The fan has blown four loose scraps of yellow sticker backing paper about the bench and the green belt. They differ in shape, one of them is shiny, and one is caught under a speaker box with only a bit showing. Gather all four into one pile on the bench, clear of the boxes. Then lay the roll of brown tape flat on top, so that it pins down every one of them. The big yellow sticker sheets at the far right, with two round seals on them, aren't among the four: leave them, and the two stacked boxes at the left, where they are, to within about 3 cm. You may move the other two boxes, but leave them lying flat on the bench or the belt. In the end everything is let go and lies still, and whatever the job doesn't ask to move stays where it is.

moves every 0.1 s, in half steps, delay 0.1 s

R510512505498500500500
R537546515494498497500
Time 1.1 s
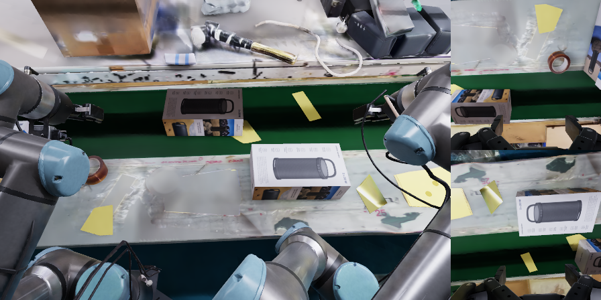C556 R596642369499589546400499500088 L408638368499588548400499500088

R576602529486494495500
R617666537477490492500
R647734538467484491500
R622700527473486491500
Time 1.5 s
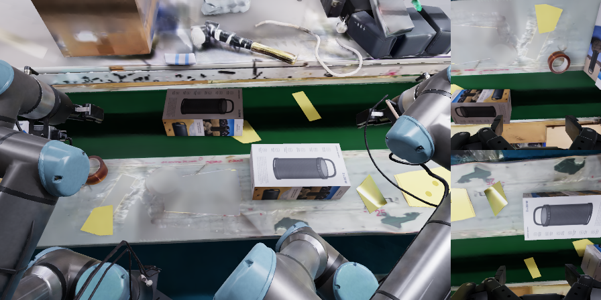C556 R606655373500592540400501498088 L408638368499588548400499500088

R625742514467484491500
R588682504476488494500
R592726486470484495500
R588764464464480495500
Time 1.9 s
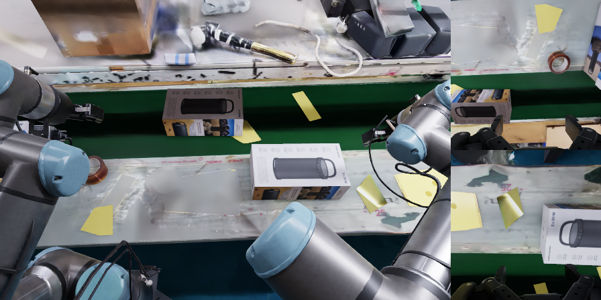C556 R620681374501596528400504491088 L408638368499588548400499500088

R568720464470482497500
R558744443466480497500
R539744425466478499500
R526692436472482499500
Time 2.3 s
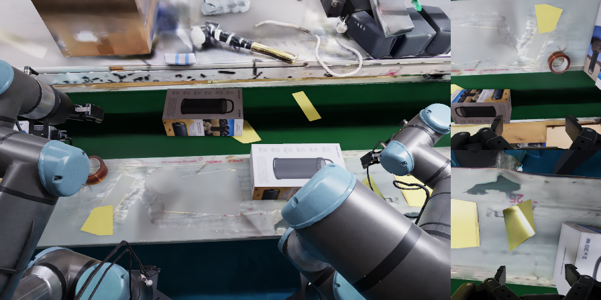C556 R629710369501599515402503483088 L408638368499588548400499500088

R515686427474482500500
R505660428476484500500
R500628438480486500500
R498590454486490501500
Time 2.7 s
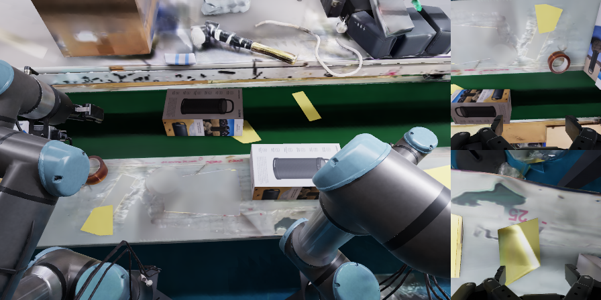C556 R631732361500600504403501475088 L408638368499588548400499500088

R497554472492494501500
R497528484
R499514492
R500506496
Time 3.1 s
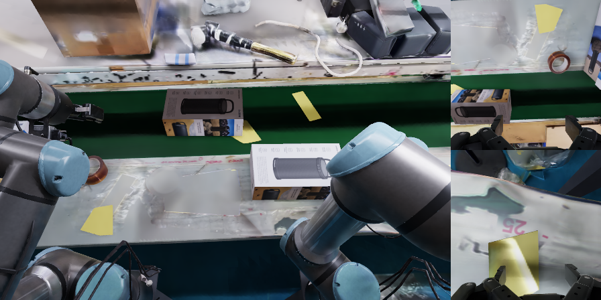C556 R630739358500600500404500473088 L408638368499588548400499500088

hold
hold
hold
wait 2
R500504500500500500460
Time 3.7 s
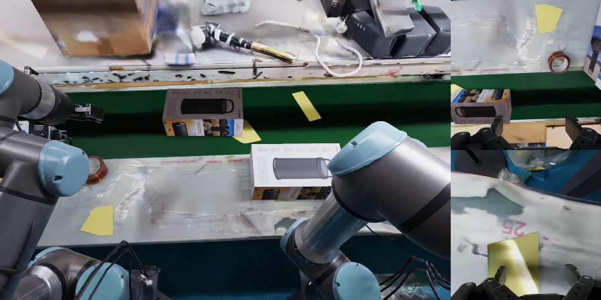C556 R630739357500600500404500472088 L408638368499588548400499500088

R498508500500500500460
R498512498500502500460
R498514498
R498514498498502500460
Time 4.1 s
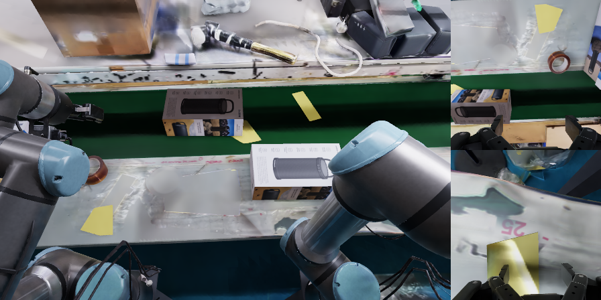C556 R630740357500600500404500473064 L408638368499588548400499500088

R498512498498502500468
R498512498498502500482
R496510498500500500484
R496508498500500500489
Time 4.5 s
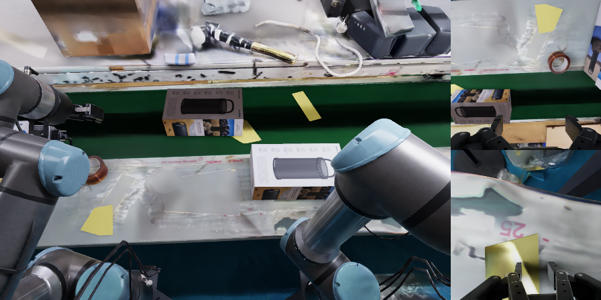C556 R630741357500600500404500473039 L408638368499588548400499500088

R496506498
R494506497
R494506497
R494504497
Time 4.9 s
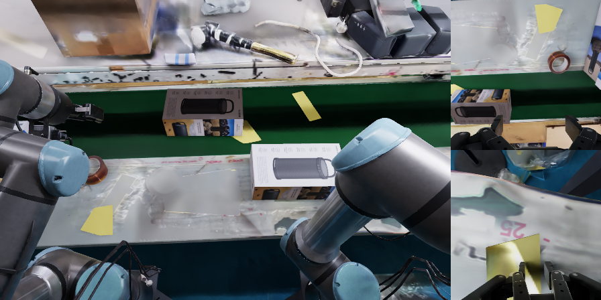C556 R631742357501600500404501473032 L408638368499588548400499500088

R494502497
R494502497
R494500497
R494498497
R494498497
R494498497
R496498498
hold
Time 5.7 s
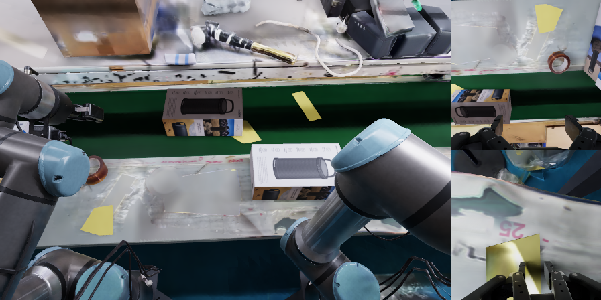C556 R630742357500600500404500473032 L408638368499588548400499500088

hold
hold
R498492500
R498486500
R498486502500500500468
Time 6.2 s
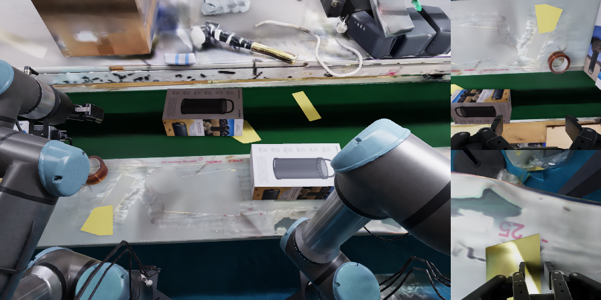C556 R630741356500600499404500473032 L408638368499588548400499500088

R500488502500500500468
R500492502500500500468
R500494502
R500496502500500500478
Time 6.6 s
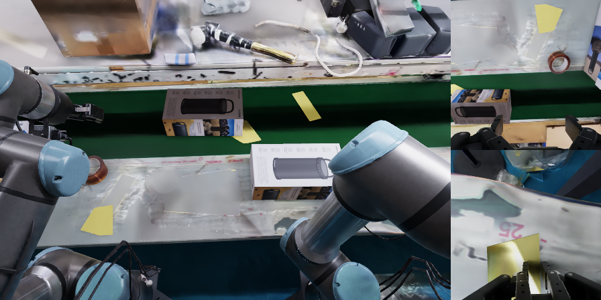C556 R630740356500600499404499473009 L408638368499588548400499500088

R500498502500500500492
R500498502500500500492
R500498502500500500492
hold
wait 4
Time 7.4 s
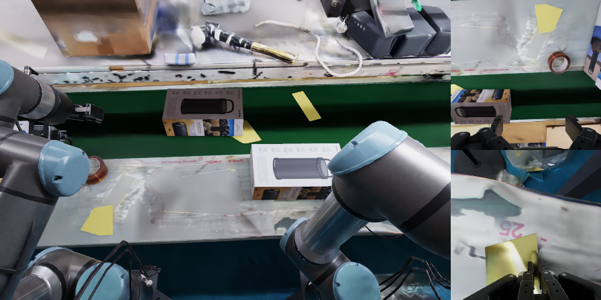C556 R630740357500600499404500473009 L408638368499588548400499500088

R500502500
R500504500
R500506500
R500500500
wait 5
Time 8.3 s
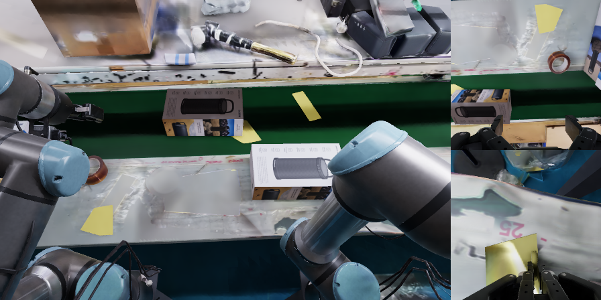C556 R630740357500600499404499473009 L408638368499588548400499500088

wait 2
R494462501
R486422501
R478386502
R472362501
R468348501
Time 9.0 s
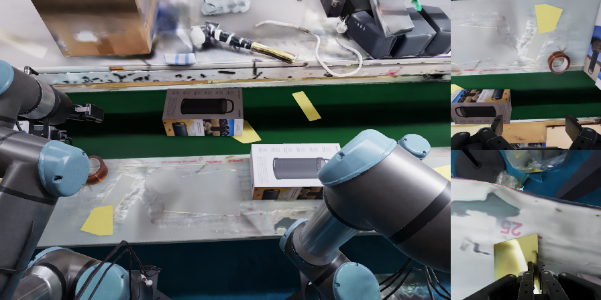C556 R628730357500600499404499473009 L408638368499588548400499500088

R466342501
R466340501
R464338501
R464338501
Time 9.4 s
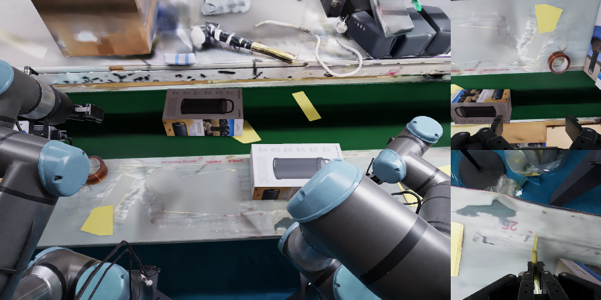C556 R624711357500600499404499473009 L408638368499588548400499500088

R464338501
R472376499
R482416498
R490452499
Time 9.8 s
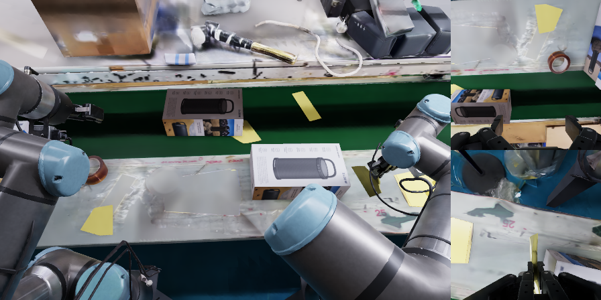C556 R621694357500600499404499473009 L408638368499588548400499500088

R494476499
R498490500
R498496500
hold
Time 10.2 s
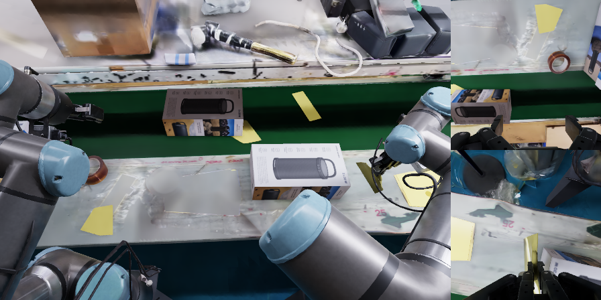C556 R620691357500600499404499473009 L408638368499588548400499500088

hold
hold
hold
hold
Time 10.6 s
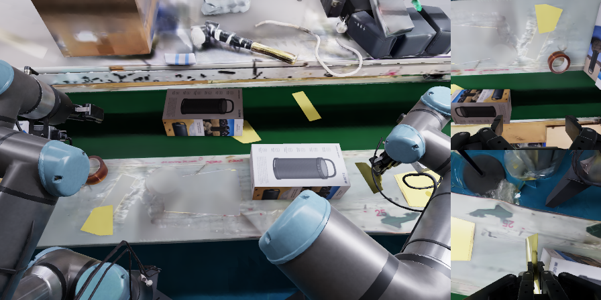C556 R620691357500600499404499473009 L408638368499588548400499500088

hold
hold
hold
hold
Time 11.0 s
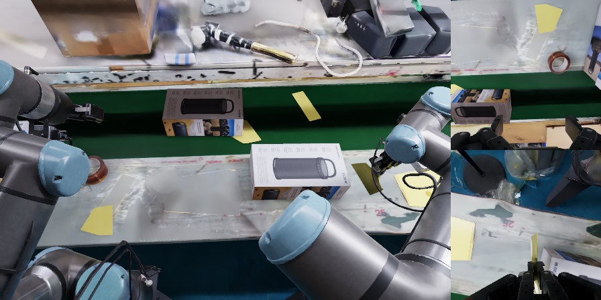C556 R620691357500600499404500473009 L408638368499588548400499500088

hold
hold
hold
hold
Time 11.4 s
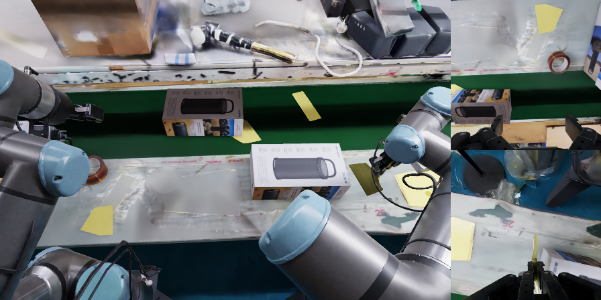C556 R620691357500600499404499473009 L408638368499588548400499500088

hold
hold
hold
hold
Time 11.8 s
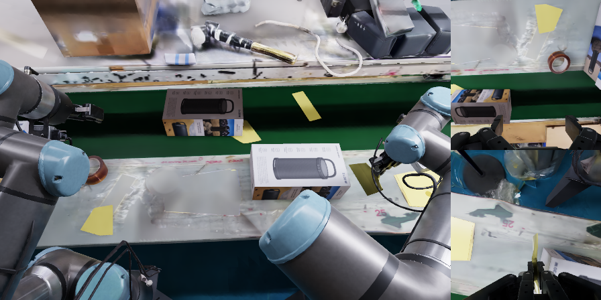C556 R620691357500600499404499473009 L408638368499588548400499500088

hold
hold
hold
hold
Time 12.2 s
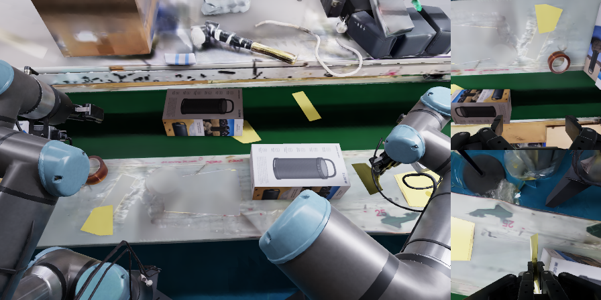C556 R620691357500600499404499473009 L408638368499588548400499500088

hold
hold
hold
hold
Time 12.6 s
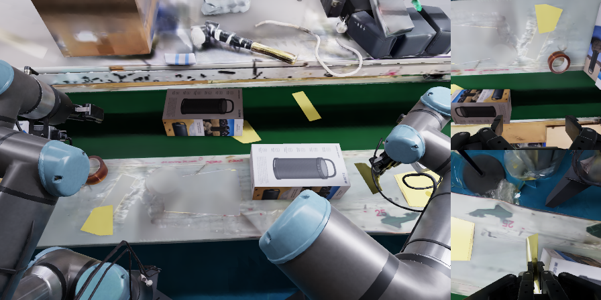C556 R620691357500600499404499473009 L408638368499588548400499500088

hold
hold
hold
hold
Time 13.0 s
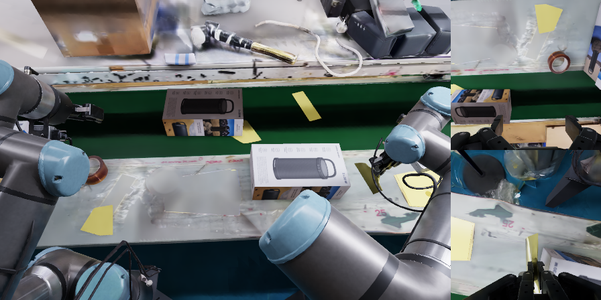C556 R620691357500600499404499473009 L408638368499588548400499500088

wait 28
R498500502
R489500507
R474500516496502498492
R453502526494504497492
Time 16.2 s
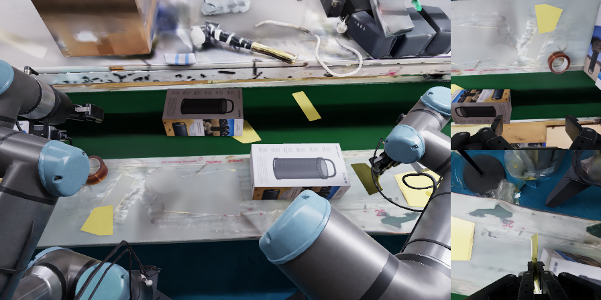C556 R619691357500600499404499473009 L408638368499588548400499500088

R434502536492506495492
R414504544491506493492
R393504550491508491492
R373504552489508489492
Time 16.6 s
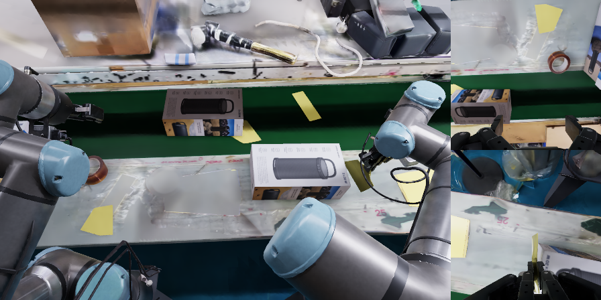C556 R611691362502600496403501476009 L408638368499588548400499500088

R354504553489510487492
R339506549492510483492
R323506546492512481492
R312506537496512480492
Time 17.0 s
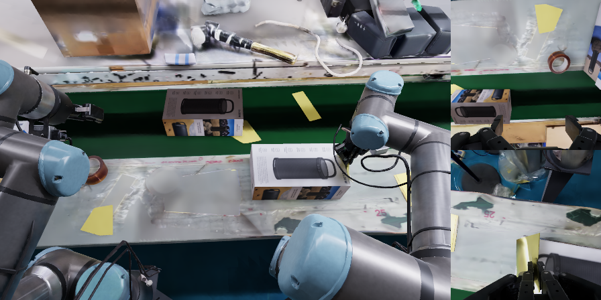C556 R596692368507599492402505479009 L408638368499588548400499500088

R303506528498510478492
R296506517500510476492
R293506505504510474492
R294508493508510475492
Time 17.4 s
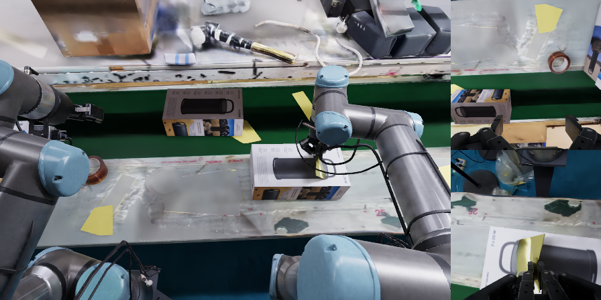C556 R569692372516598491402515484009 L408638368499588548400499500088

R297508481510508475492
R306508472514508477492
R319506463516506479492
R333506458516506481492
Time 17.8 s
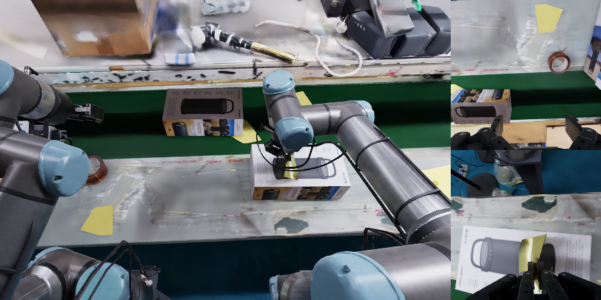C556 R545693370526596494404525488009 L408638368499588548400499500088

R351506456516504483492
R373506458513504487492
R399504462513502489492
R428504471509502493492
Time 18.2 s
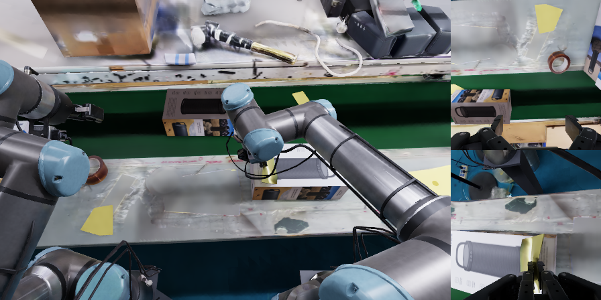C556 R528693365532595500406532492009 L408638368499588548400499500088

R455502482507502495492
R475502490
R486502495
R494502497
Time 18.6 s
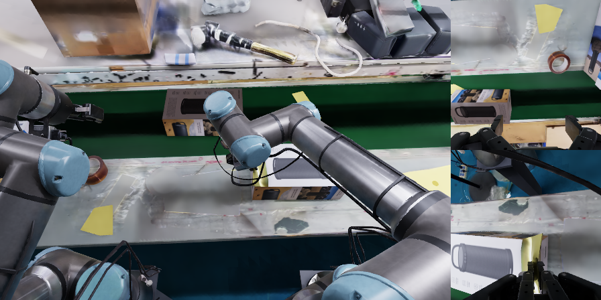C556 R523694363534594502406534493009 L408638368499588548400499500088

hold
hold
R482508504500498502492
R432530520500494504492
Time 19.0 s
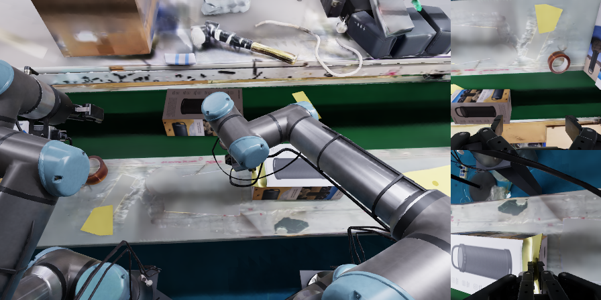C556 R522694363534594503406534494009 L408638368499588548400499500088

R358564533499490510492
R275606539501486514492
R302596532499488512492
R251630517499486514492
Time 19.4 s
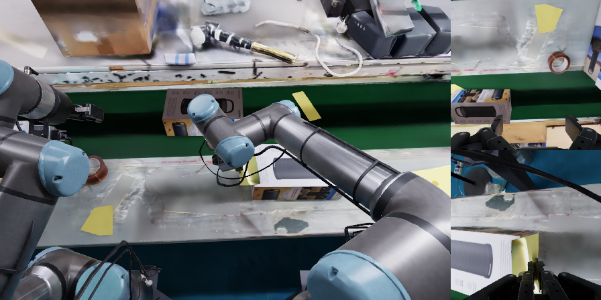C556 R504702367531595504405531490009 L408638368499588548400499500088

R313602505499490512492
R272636485499488514492
R327606482499490510492
R297636463497490512492
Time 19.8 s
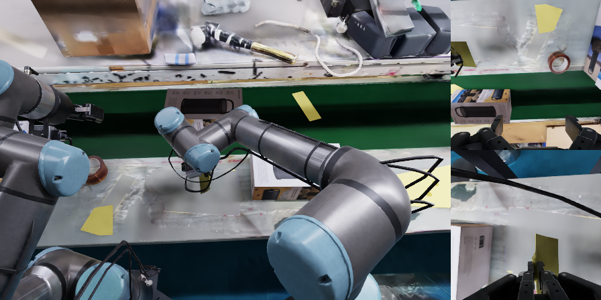C556 R479716367526597505405526485008 L408638368499588548400499500088

R298644449497488512492
R339616455497492510492
R369598458497492508493
R418564470498496504493
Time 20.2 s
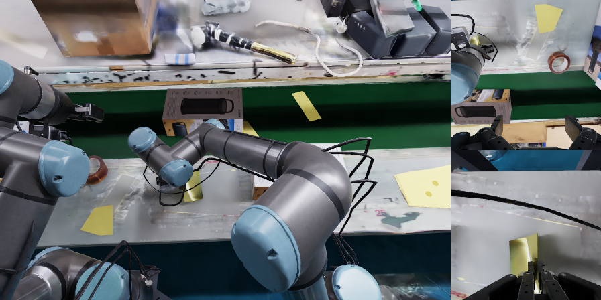C556 R457731362522598505404522481008 L408638368499588548400499500088

R451538483
R475522492
R488510497
R494504499
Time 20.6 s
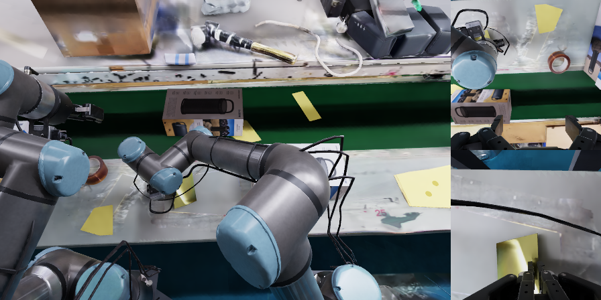C556 R452736360521598504404521480008 L408638368499588548400499500088

hold
hold
hold
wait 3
R502498500500500500536
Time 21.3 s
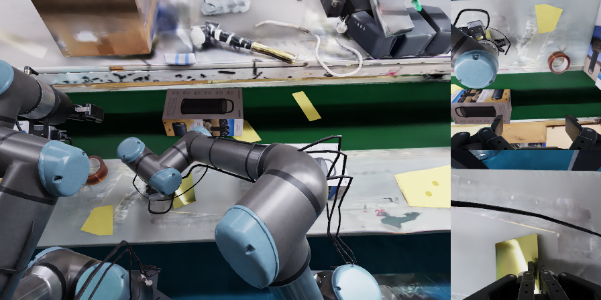C556 R451736360521598504404521480008 L408638368499588548400499500088

R502496500500500500536
R502492500500500500536
R502490500500500500536
R517468512500500500529
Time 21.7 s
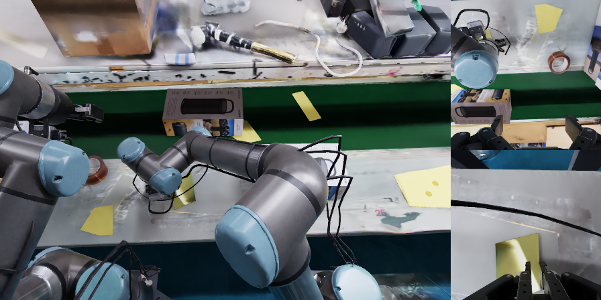C556 R451736360521598504404521480030 L408638368499588548400499500088

R530446523500500500514
R530450521
R525460516
R515474509
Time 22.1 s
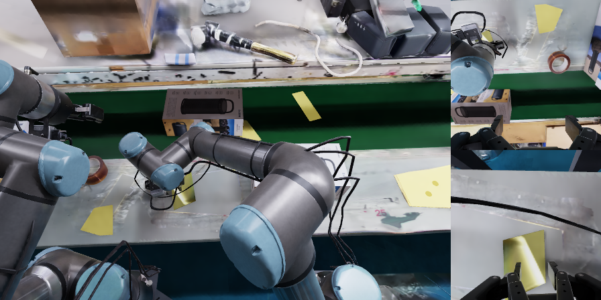C556 R454732362521598504404521479044 L408638368499588548400499500088

R510486505
R506492503
R502496500
hold
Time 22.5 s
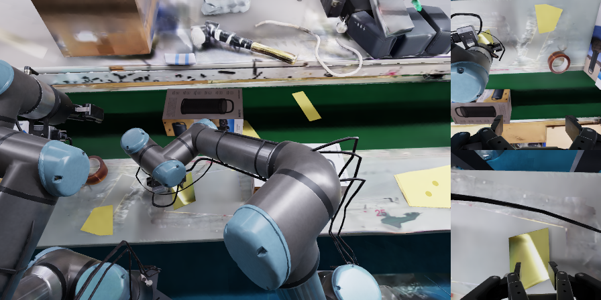C556 R455729363521598504404521479044 L408638368499588548400499500088

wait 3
R508506517500500504500
R537514560501500510500
R581524622500498518500
R637534686504498526500
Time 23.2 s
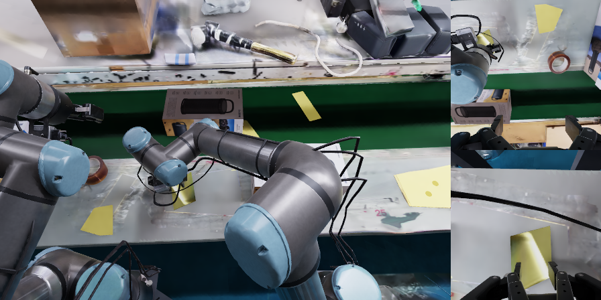C556 R458730366519598504404519479044 L408638368499588548400499500088

R622528662504498522500
R669532692510496527500
R710530708516494528500
R677522667514496523500
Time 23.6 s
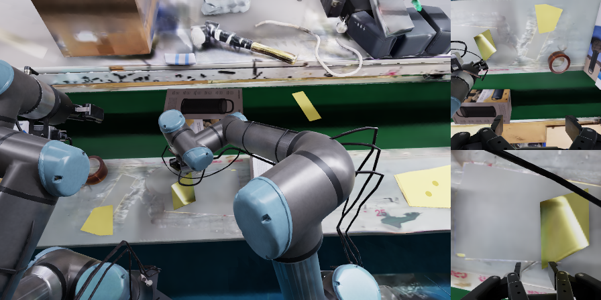C556 R475734389508599506403509479044 L408638368499588548400499500088

R713520672520494522500
R659512621517496516500
R682510621521496514500
R683508609521496512500
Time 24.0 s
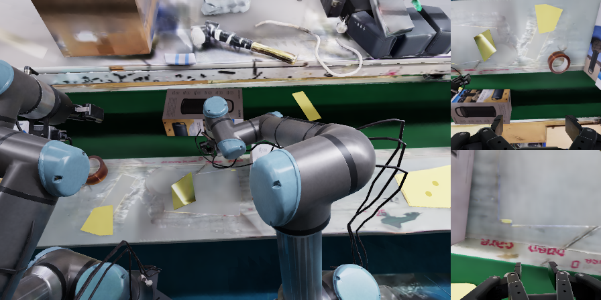C556 R498736408499599513403502477044 L408638368499588548400499500088

R662506589519496510500
R621504563513496507500
R575502537510498503500
R540500520506498503500
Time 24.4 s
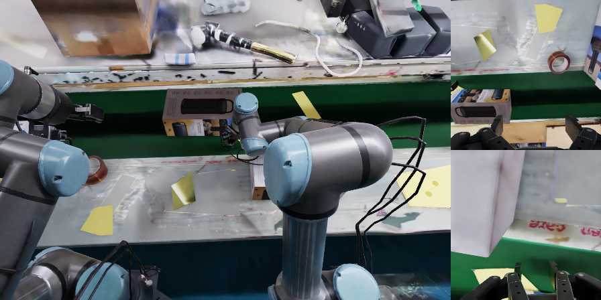C556 R516737418495598520403500476044 L408638368499588548400499500088

R519498510
R510498505
R504498502
hold
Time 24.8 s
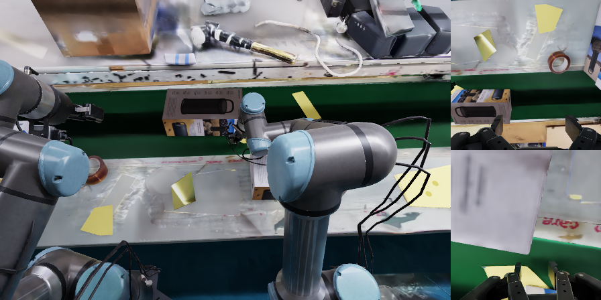C556 R518737419495597522403500475044 L408638368499588548400499500088

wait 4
R500500500
R502502502498494498500
R504502502498486496500
R506504505497476494500
R509504507497468490500
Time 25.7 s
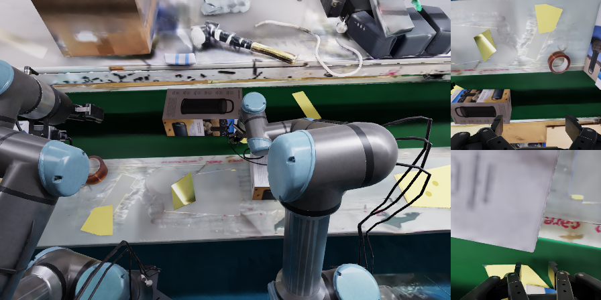C556 R518737419494598521404501472044 L408638368499588548400499500088

R515508509495458487500
R517508512495450487500
R521510514493440485500
R523510514493434485500
